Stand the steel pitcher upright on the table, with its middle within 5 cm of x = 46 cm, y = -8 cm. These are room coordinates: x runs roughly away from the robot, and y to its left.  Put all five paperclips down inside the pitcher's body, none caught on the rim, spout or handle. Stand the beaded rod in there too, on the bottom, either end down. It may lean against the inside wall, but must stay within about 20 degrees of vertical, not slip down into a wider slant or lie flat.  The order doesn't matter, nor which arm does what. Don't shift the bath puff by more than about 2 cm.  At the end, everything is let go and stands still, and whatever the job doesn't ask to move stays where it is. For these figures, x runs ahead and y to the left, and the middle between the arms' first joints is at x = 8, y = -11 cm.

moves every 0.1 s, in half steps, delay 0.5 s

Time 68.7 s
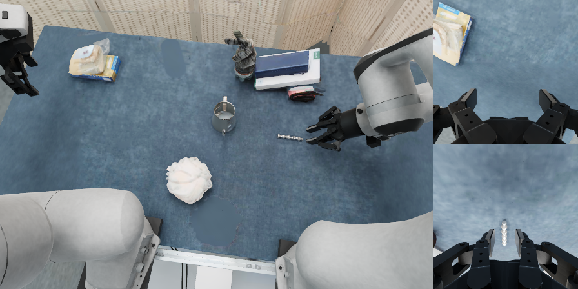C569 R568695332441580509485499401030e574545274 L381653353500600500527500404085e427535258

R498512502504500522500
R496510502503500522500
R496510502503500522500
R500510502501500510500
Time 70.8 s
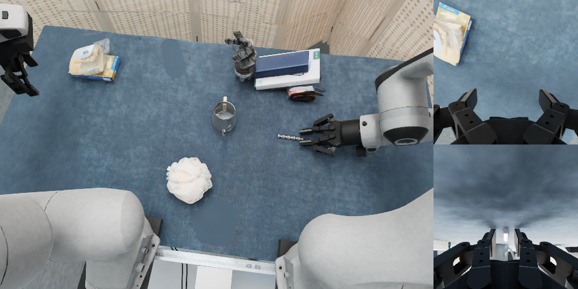C569 R565702334418556513485500401018e588557287 L381653353500600500527500404085e427535258

R486450502499498494492
R469440508501496478492
R457452511502492466492
R443470509501492460492
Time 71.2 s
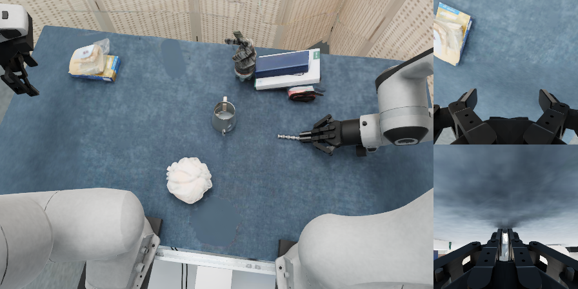C569 R565702333418556513485500401008e587555285 L381653353500600500527500404085e427535258

R445472510502492462492
R451468512502494462492
R449466510502494464492
R449468510502492462492
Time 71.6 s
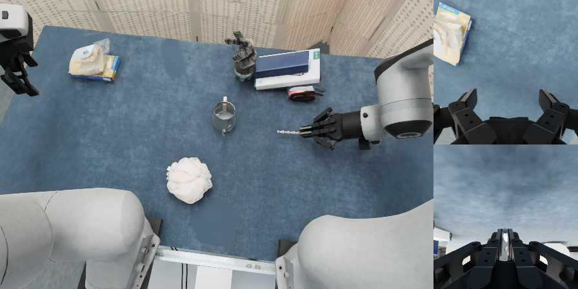C569 R560692335426567511488503401008e578548278 L381653353500600500527500404085e427535258

R451470512502492462492
R472484505499496476492
R494496499499500494492
R514506496
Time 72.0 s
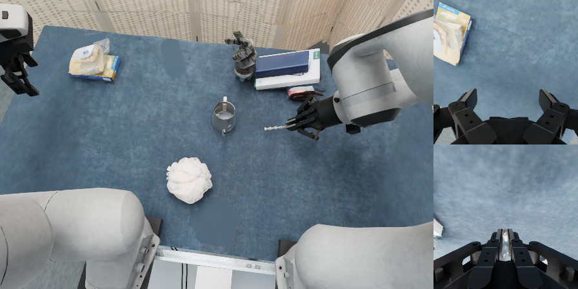C569 R550687338444582509495507400008e565541268 L381653353500600500527500404085e427535258

R508500501
R494498501
R496498498
hold
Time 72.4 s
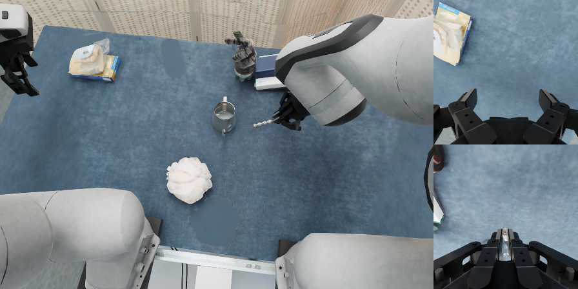C569 R542682339462592508500508400008e557538259 L381653353500600500527500404085e427535258

hold
hold
R480486504500496484492
R461474511500494468492
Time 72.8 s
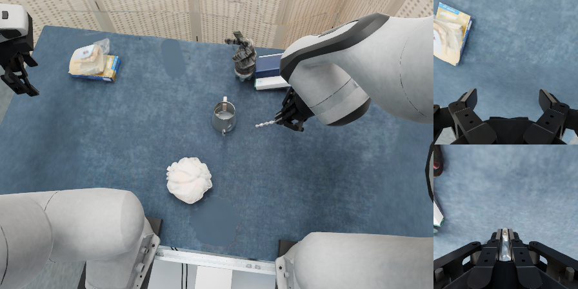C569 R543682340461592508501509400008e557538259 L381653353500600500527500404085e427535258

R441464513501492458492
R445466510501492460492
R461472513501494460492
R458470517501494460492
R451466516501492460492
R454464517503492459492
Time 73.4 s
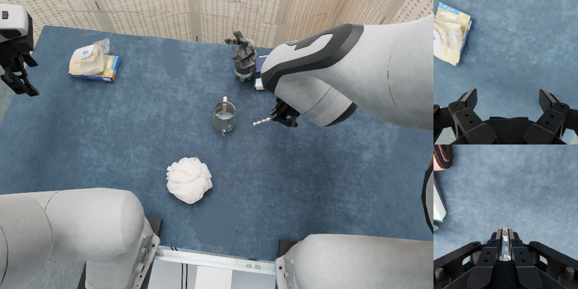C569 R534677341478597507507509401008e554537256 L381653353500600500527500404085e427535258

R456466517503494459492
R452470518501494460492
R448472520501492460492
R448470520502492462492
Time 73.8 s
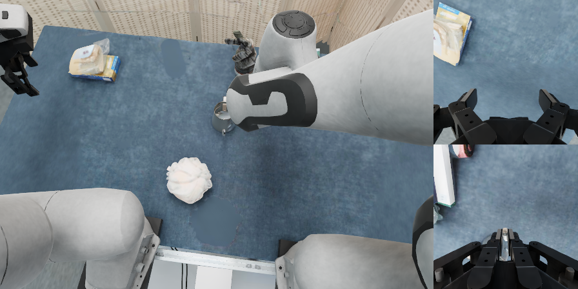C569 R525671344505599508515507401008e551537253 L381653353500600500527500404085e427535258

R448484518504494461492
R452494518504494461492
R467534514501496478492
R487560508499500494492
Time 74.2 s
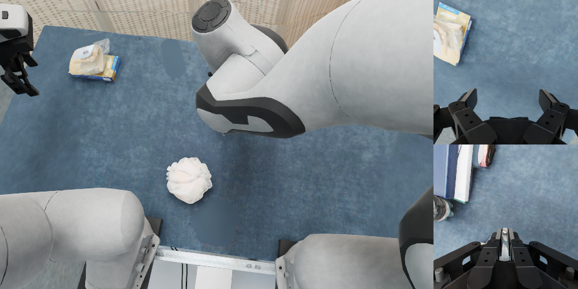C569 R515664347533594512523504403008e548539259 L381653353500600500527500404085e427535258

R505556507
R501546506
R492536501
R498536500
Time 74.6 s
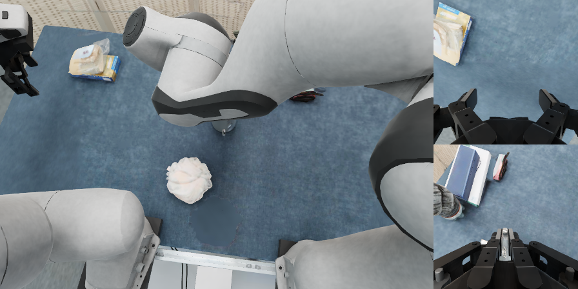C569 R506662349553584515528500404008e547543271 L381653353500600500527500404085e427535258

R502532504
R500524504
R498520502
R498516502
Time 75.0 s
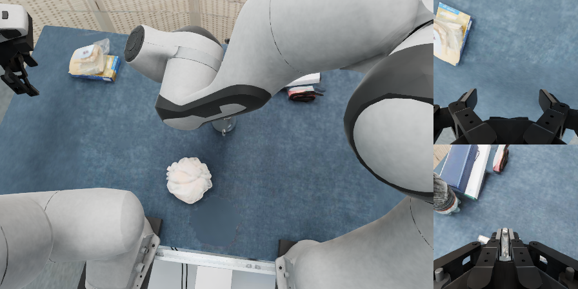C569 R505674350554583515528499404008e546548281 L381653353500600500527500404085e427535258

R498516504
R498516502
R498518502
R500512502
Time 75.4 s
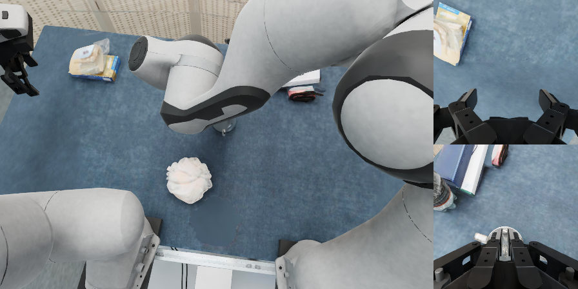C569 R505679350554583515528499404008e545550285 L381653353500600500527500404085e427535258

R500506504
hold
hold
hold
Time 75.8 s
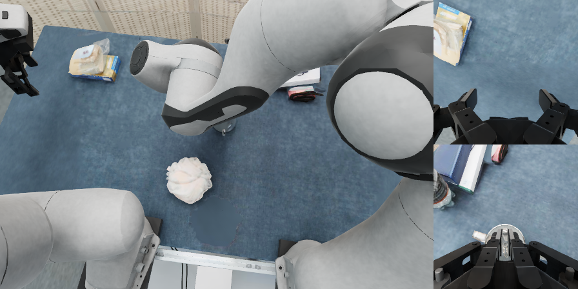C569 R505682350554583515528499404008e545551286 L381653353500600500527500404085e427535258

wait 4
R498506500
R498510500
R500510500
R500506500
R500504500
R500504500
R500506500
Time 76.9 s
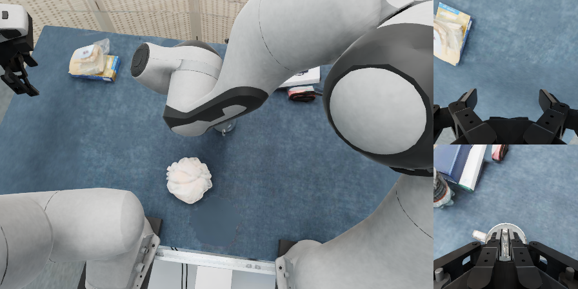C569 R505684350554583515528499404008e544552288 L381653353500600500527500404085e427535258

R500504502
R500506500
R500508500
R500500500
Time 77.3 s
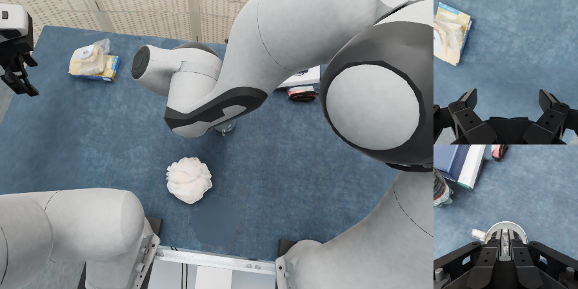C569 R505685350554583515528499404008e544553289 L381653353500600500527500404085e427535258

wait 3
R500500498500500500514
R500498498500500500506
R500498498500500500506
hold
R500486500
R500476500
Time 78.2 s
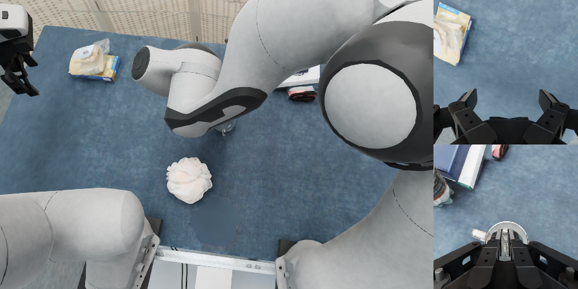C569 R505685350554583515528500404008e544553289 L381653353500600500527500404085e427535258

R500450498
R502432496
R483412492500500500540
R464404486498500500540
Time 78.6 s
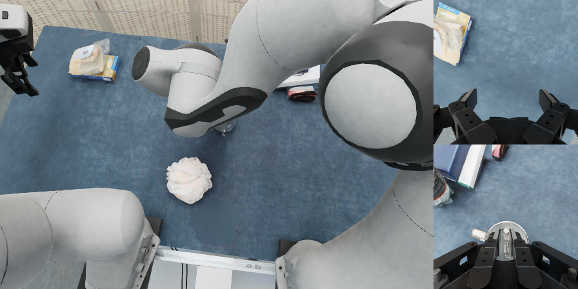C569 R505685350554583515528500404014e544552287 L381653353500600500527500404085e427535258

R443414478498500498540
R437424477498500498540
R462462486498500498540
R491488495498500500540
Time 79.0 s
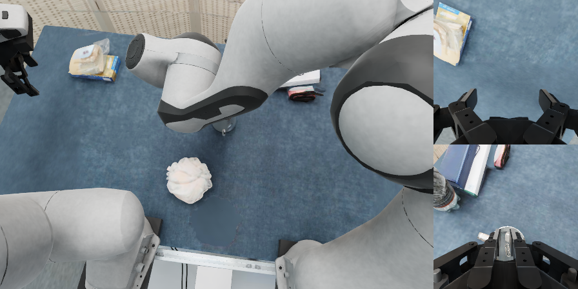C569 R504672351554583516528501404017e544548281 L381653353500600500527500404085e427535258

R510506503500502500534
R504504502500500500526
R498498498500500500518
R498498500500500498509
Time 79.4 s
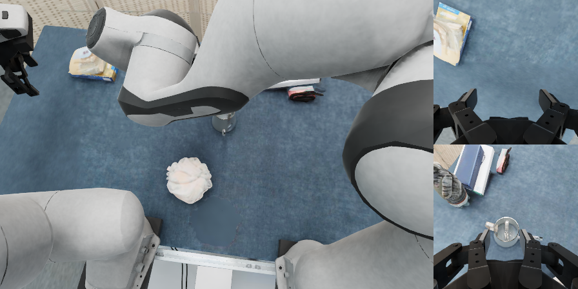C569 R492657346554583516528500404051e542545275 L381653353500600500527500404085e427535258

hold
hold
hold
hold
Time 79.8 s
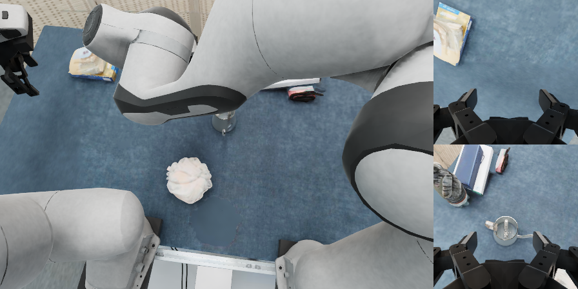C569 R493657347554583515528499404085e542545275 L381653353500600500527500404085e427535258

hold
hold
hold
hold
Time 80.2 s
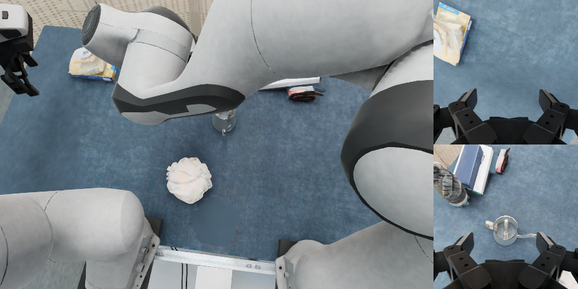C569 R493657347554583515528499404085e542545275 L381653353500600500527500404085e427535258

hold
hold
hold
hold
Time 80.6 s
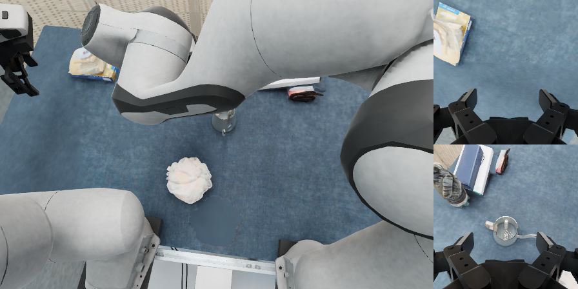C569 R493657347554583515528499404085e542545275 L381653353500600500527500404085e427535258

hold
hold
hold
hold
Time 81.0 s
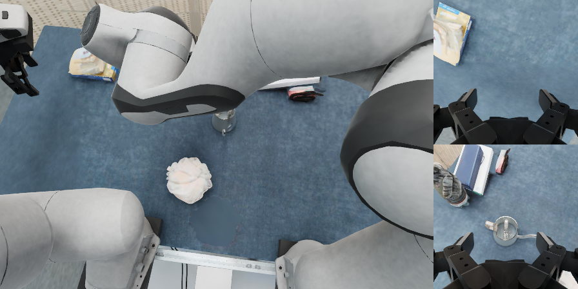C569 R493657347554583515528499404085e542545275 L381653353500600500527500404085e427535258

done
